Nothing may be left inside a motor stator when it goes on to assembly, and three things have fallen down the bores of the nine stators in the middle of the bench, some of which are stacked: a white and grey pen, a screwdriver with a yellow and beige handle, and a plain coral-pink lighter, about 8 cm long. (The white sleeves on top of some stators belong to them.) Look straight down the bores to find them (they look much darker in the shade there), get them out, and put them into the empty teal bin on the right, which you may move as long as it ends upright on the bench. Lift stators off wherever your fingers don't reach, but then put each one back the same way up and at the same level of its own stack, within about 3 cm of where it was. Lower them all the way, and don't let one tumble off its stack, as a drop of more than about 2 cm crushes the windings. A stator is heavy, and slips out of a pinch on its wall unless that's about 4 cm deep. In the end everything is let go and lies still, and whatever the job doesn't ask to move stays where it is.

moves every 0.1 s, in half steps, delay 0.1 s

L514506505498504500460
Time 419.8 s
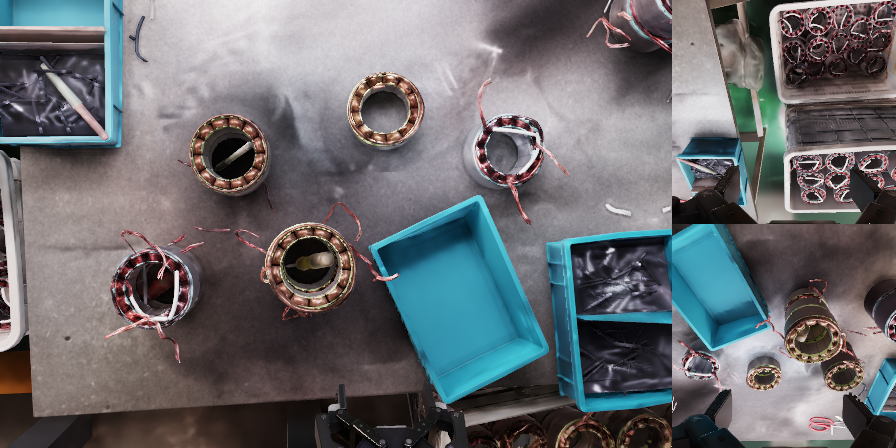C594 R529681201501587549400501501087 L347685202502588547400502501088

L531514509496506502460
L566530518490514505460
L589542526489520507473
L613554534485528507488
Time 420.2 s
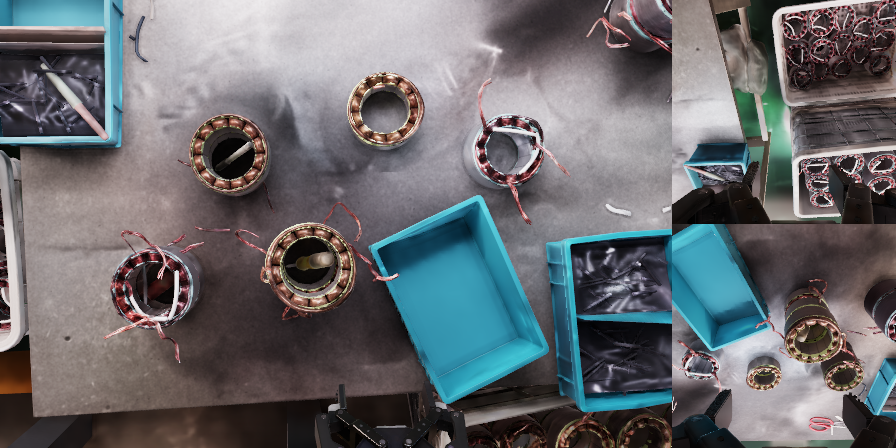C594 R529681201501587549400501501087 L355688204503590544400500507053

L624558538485530507500
L630560539483530508500
L632558539483530508500
L632558539483530510500
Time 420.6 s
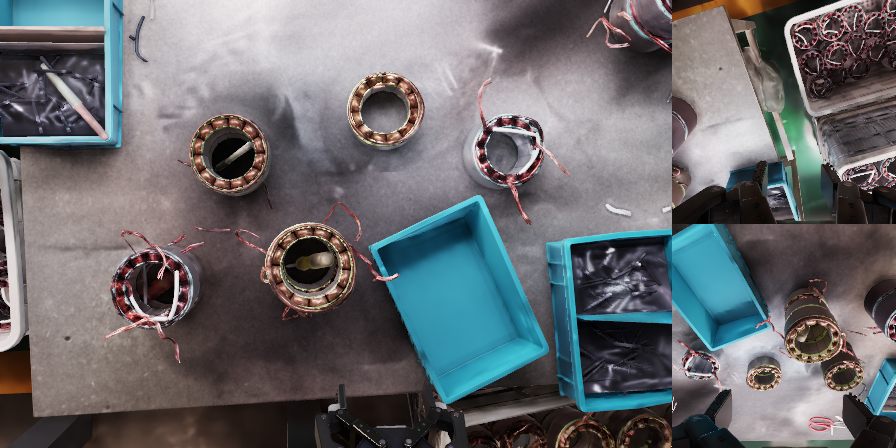C594 R529681201501587549400501501087 L377698210506594534403497525047

L632560539483530510500
L632558539483530510500
L632558539483530508500
L632558539483530508500
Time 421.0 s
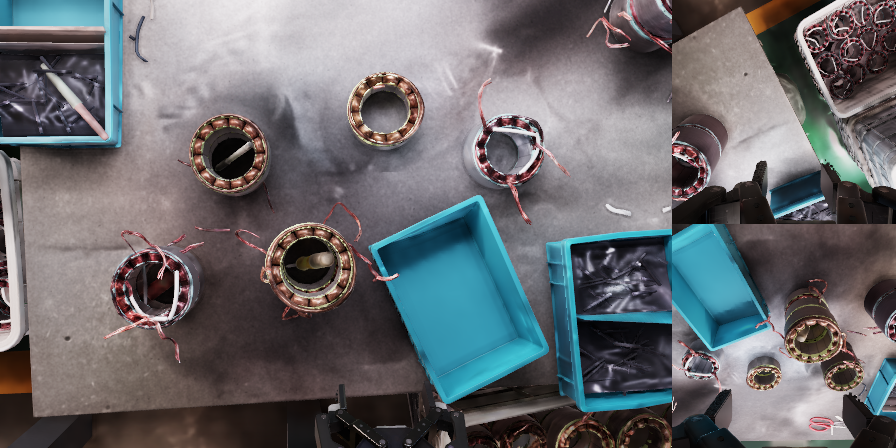C594 R529681201501587549400501501087 L401709217506597522410496543047

L630560539483530508500
L632560539483532508500
L630560539483532510500
L622554536485528507500
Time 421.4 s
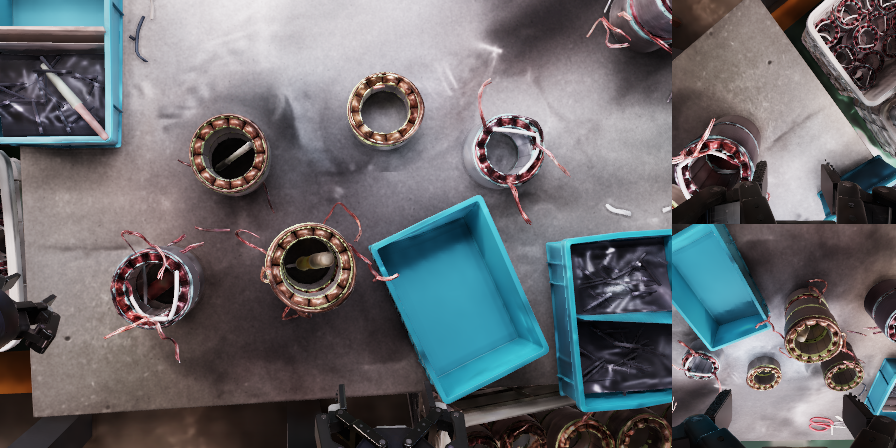C594 R529681201501587549400501501087 L425720224504599510420497560047

L611550533485526507500
L582538523488518505500
L558528517492514505500
L525512508498506502500
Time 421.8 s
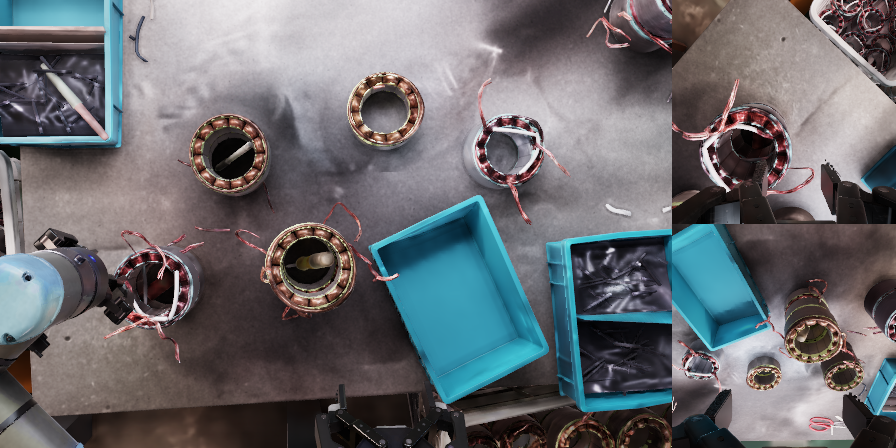C594 R529681201501587549400501501087 L443728230501600501430500572046

L512506503
hold
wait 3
L500514500
L500530498
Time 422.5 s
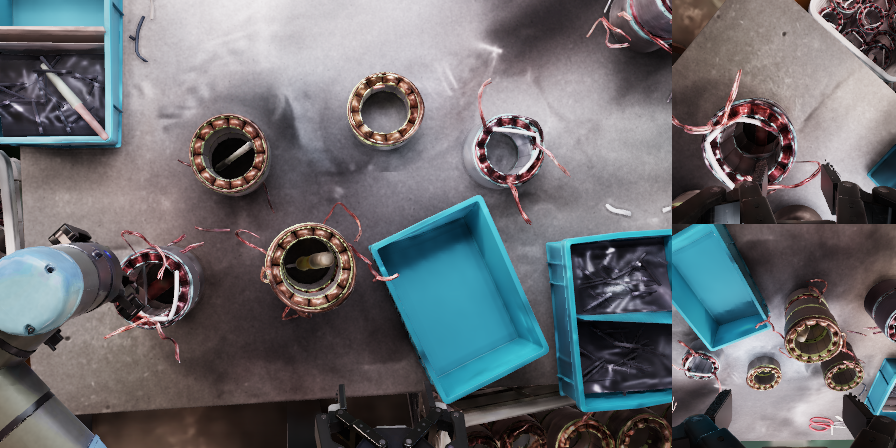C594 R529681201501587549400501501087 L445730230500600500432500573046

L498564496
L497586494
L497600494
L500596496498502500500
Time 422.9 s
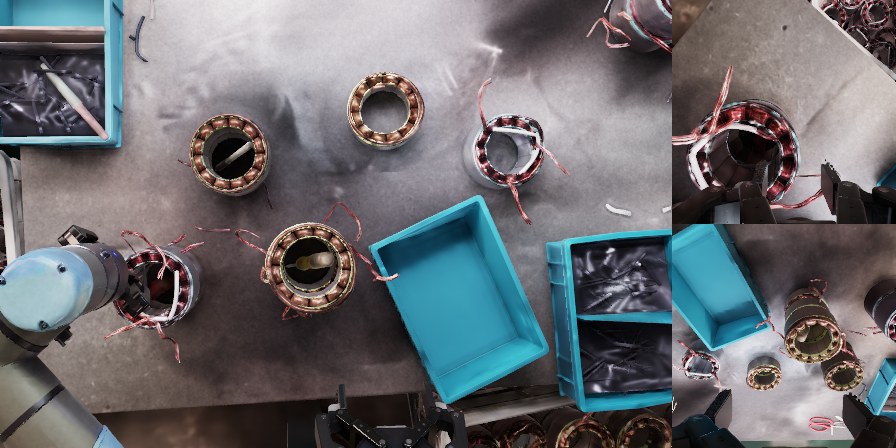C594 R529681201501587549400501501087 L445741230500600500432500573046

L500582498
L502566500
L500550500
L500544500
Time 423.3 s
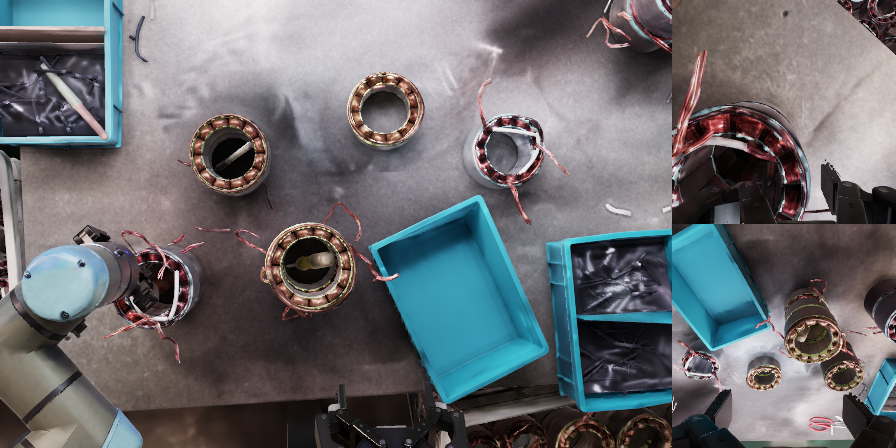C594 R529681201501587549400501501087 L445755229500600500432500574046

L498526500
L500512500
L500500500500500500460
L500500500500500500460
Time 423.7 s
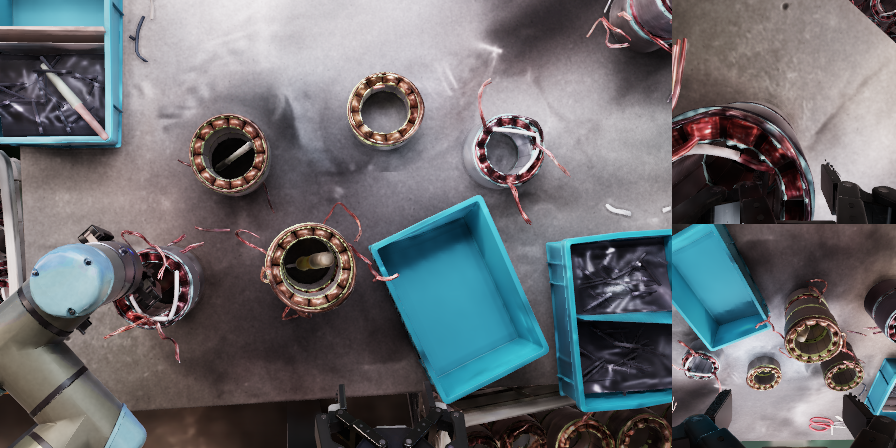C594 R529681201501587549400501501087 L445759229500600500432500574046

L500500500500500500460
L500500500500500500468
L500500500500500500477
L500500500500500500477
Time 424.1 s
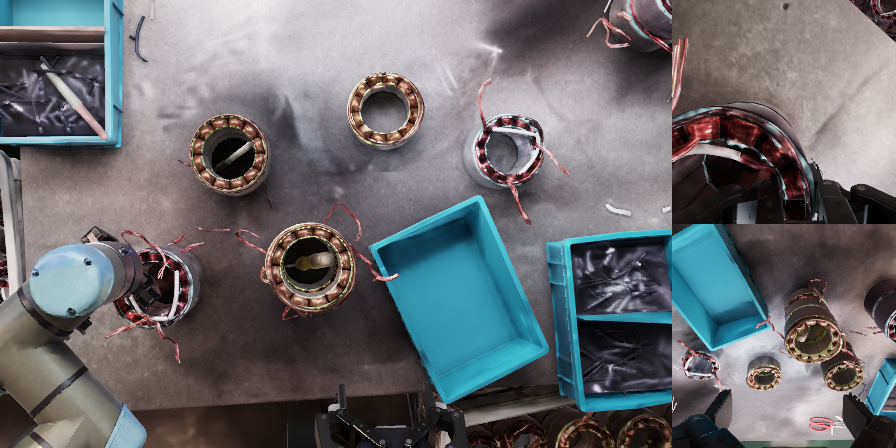C594 R529681201501587549400501501087 L445759229500600500432500574023

L500500500500500500477
hold
L500498500
L500496500
L500494500
L500492500
L500490502
L500488502
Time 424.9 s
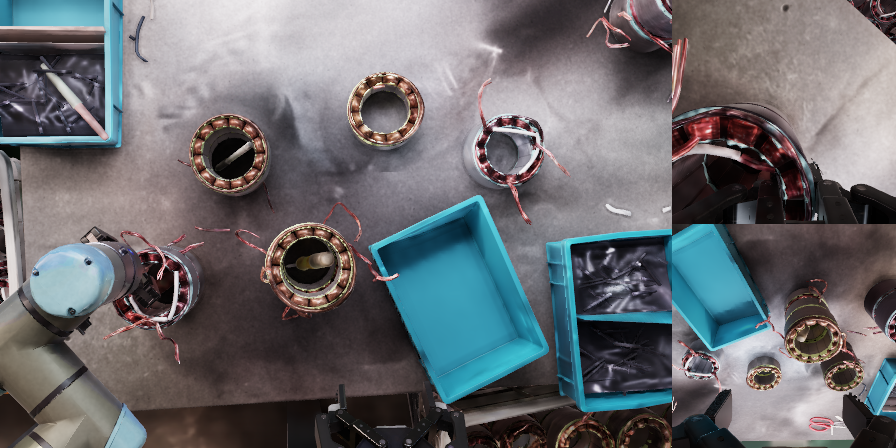C594 R529681201501587549400501501087 L445759229500600499432500574023

L502486502
L502486504
L502486504
L502486504
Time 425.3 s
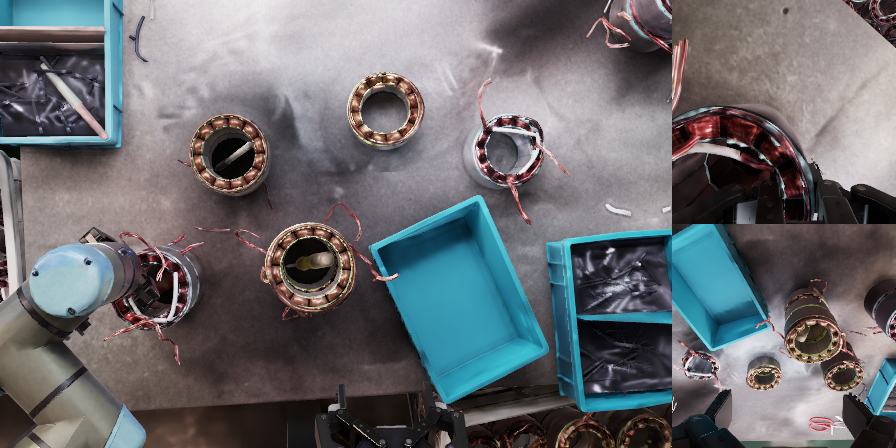C594 R529681201501587549400501501087 L445758229499600499432500574023

L504484504
L504482504
L504478504
L504476504
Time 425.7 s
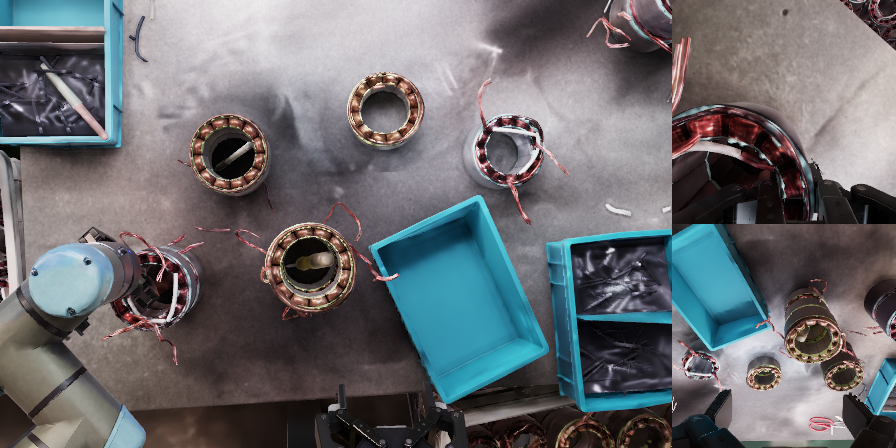C594 R529681201501587549400501501087 L445758229499600499432500574023

L504470504
L504468504
L504460504
L504456504
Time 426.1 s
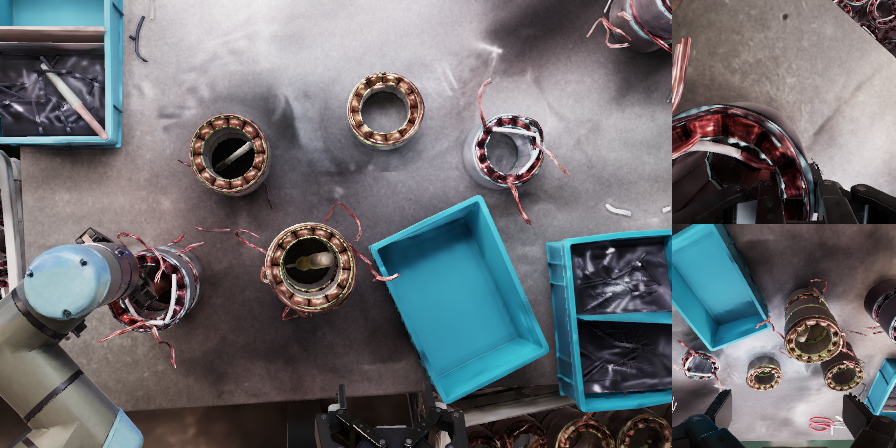C594 R529681201501587549400501501087 L444754229499600499432500574023

L500452500
L495450494
L480462480
L469474469
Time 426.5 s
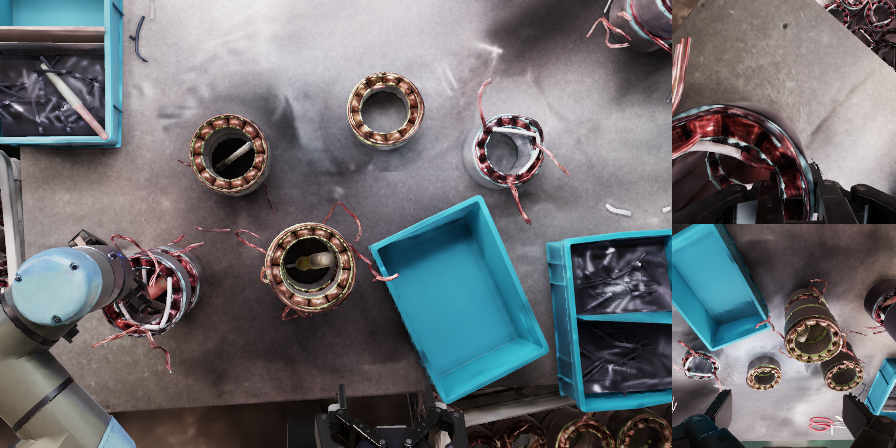C594 R529681201501587549400501501087 L443748228499600499432500574023

L445488445
L434490431
L419490417
L419490417
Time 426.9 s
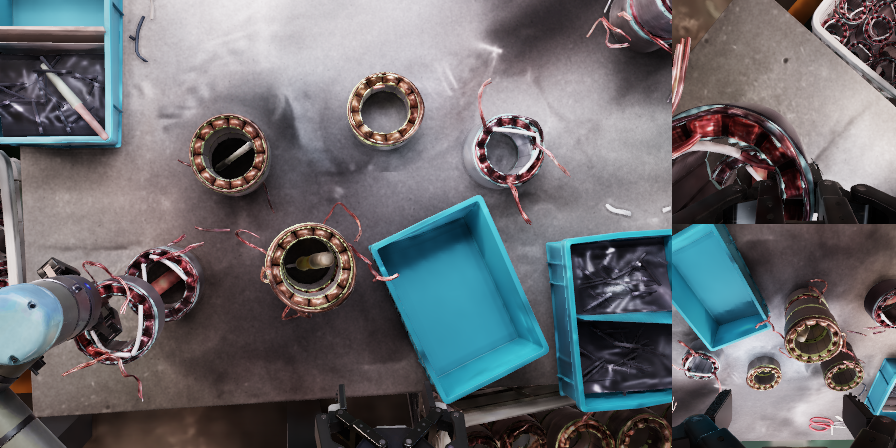C594 R529681201501587549400501501087 L433747217499600499432500574023

L427500426
L440510437
L460532457
L471546468
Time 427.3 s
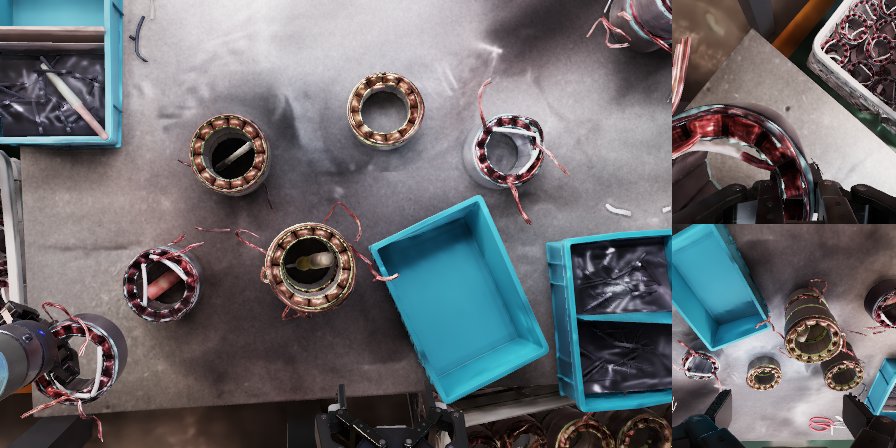C594 R529681201501587549400501501087 L419749204499600499432500574023

L487560487
L495564494
L504558502
L502552500
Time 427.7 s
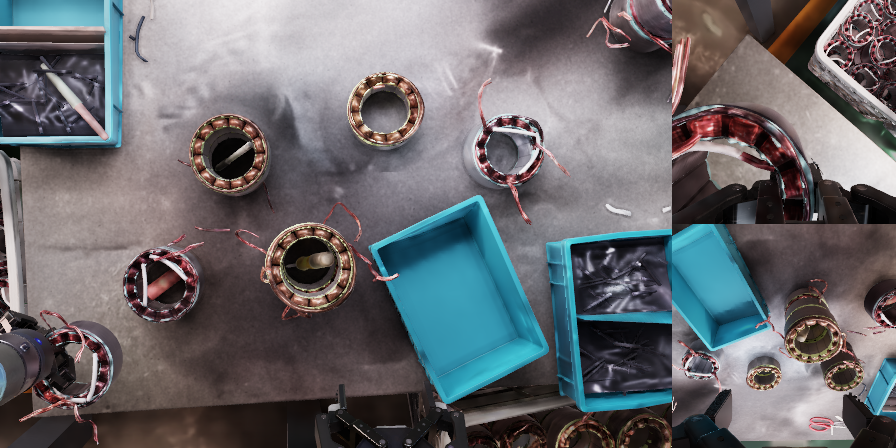C594 R529681201501587549400501501087 L416760201500600499432500574023

L504534502
L504526502
L504510504
L504502502
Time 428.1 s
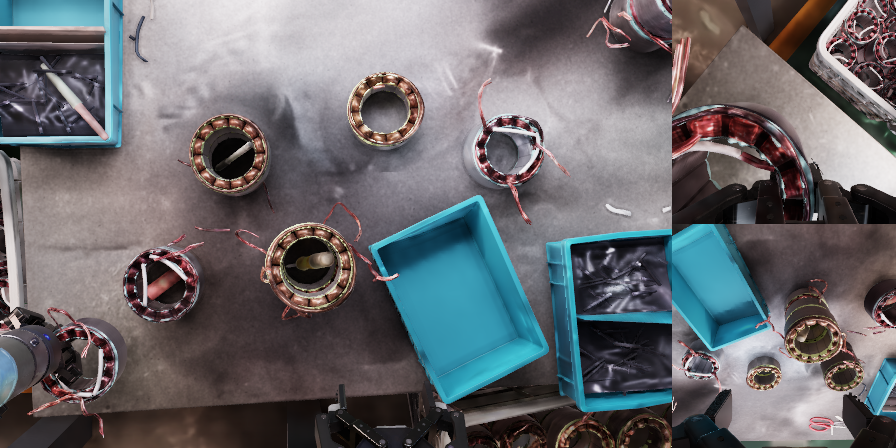C594 R529681201501587549400501501087 L416767201500600499432500574023

L504496502
L504496502
L504496502
L504496502
L504496502
L502496502
L502496502
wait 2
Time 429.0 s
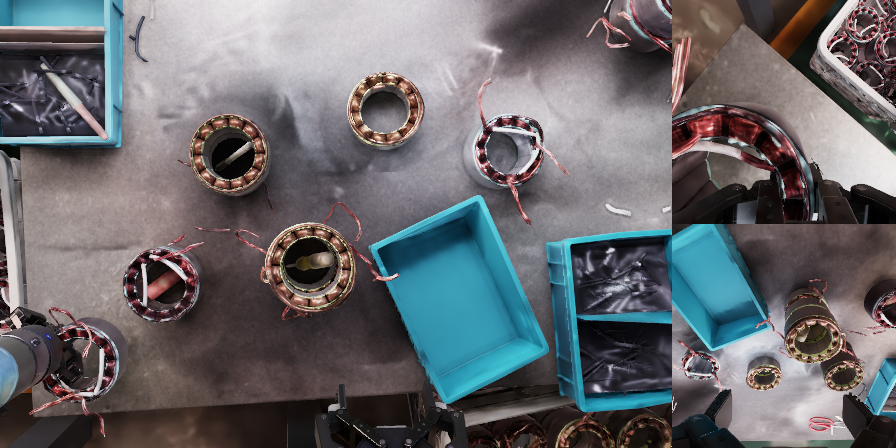C594 R529681201501587549400501501087 L417767201500600500432500574023

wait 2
L500512500
L500522500
L500540500
L498548498
L498544498
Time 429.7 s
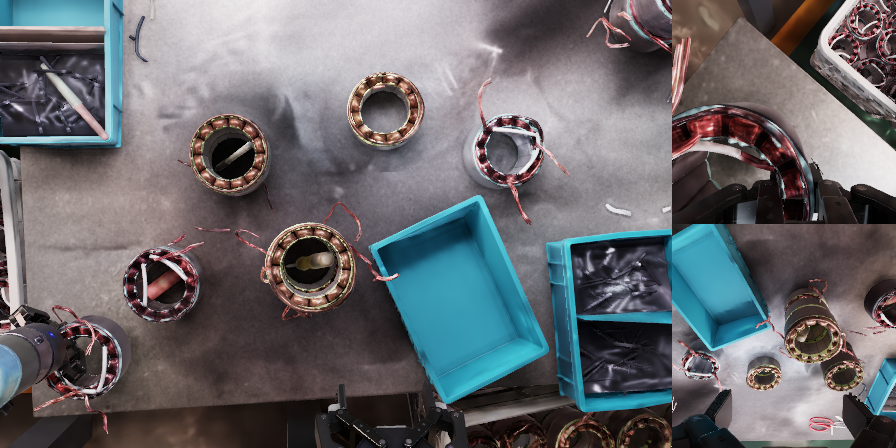C594 R529681201501587549400501501087 L417771201501600500432500574023

L498532498
L498522498
L498522498
L498516498
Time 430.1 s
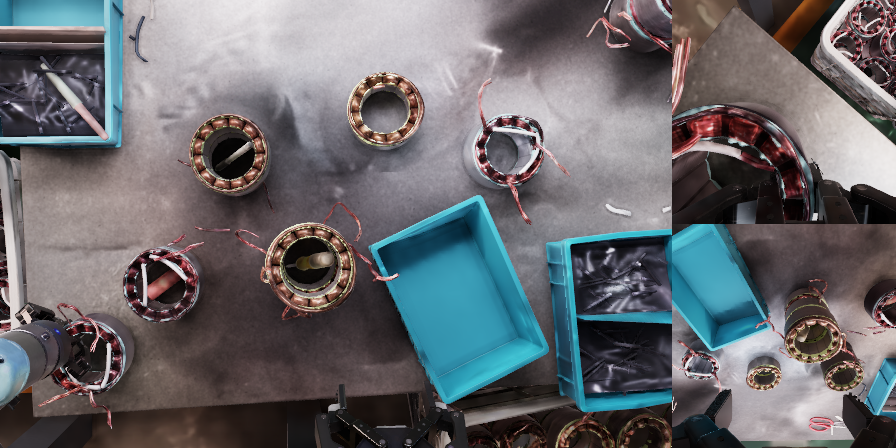C594 R529681201501587549400501501087 L417776201501600500432500574023

L498510498
L496504498500500502523
L496504496500500502523
L496504498500500502523
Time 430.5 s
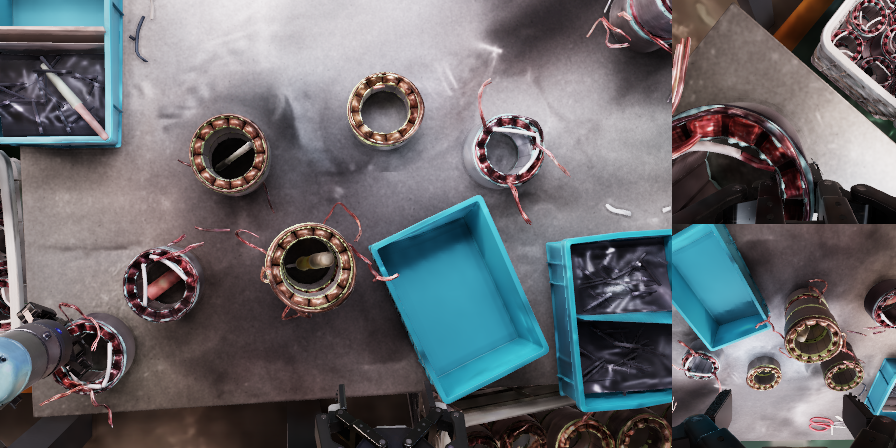C594 R529681201501587549400501501087 L417777201500600500432500574026

L498502498498500500517
L498502498500500500505
hold
hold
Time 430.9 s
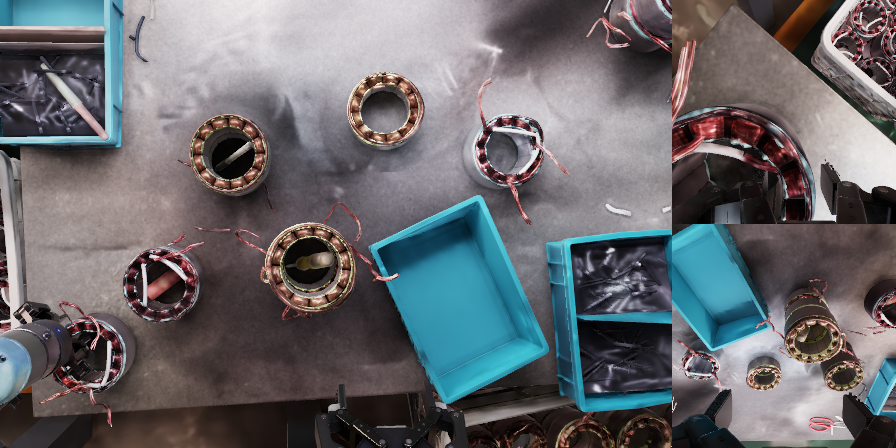C594 R529681201501587549400501501087 L417777201500600500432500574046

hold
hold
L500480502
L500462502
L502424502
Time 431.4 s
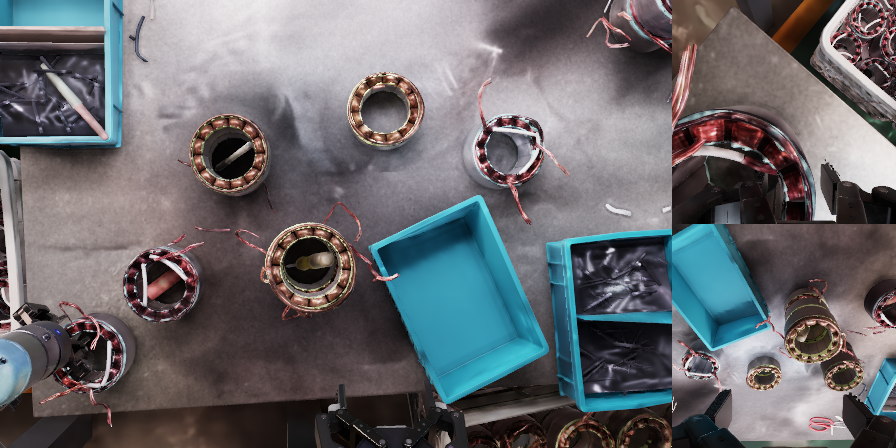C594 R529681201501587549400501501087 L417776201500600500432500574046

L502400500
L518394504
L535408507
L574438516500502500494
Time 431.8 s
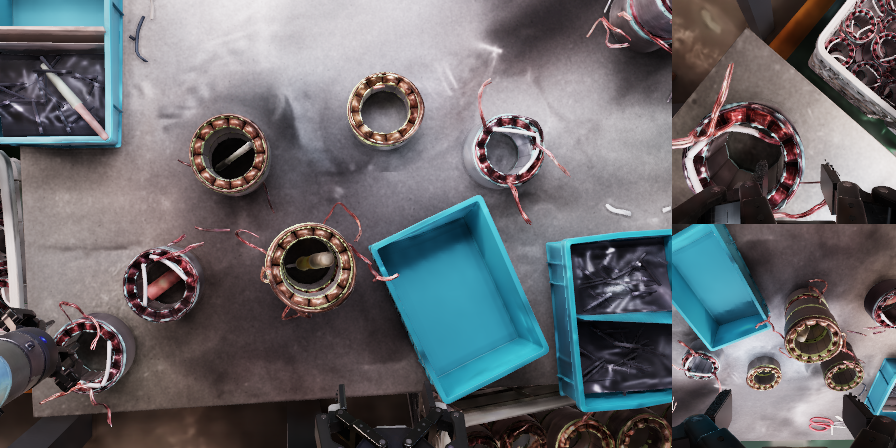C594 R529681201501587549400501501087 L418759202500600500432500574046

L602456521500504500494
L633474527500506500494
L641478528
L639480528498504500500
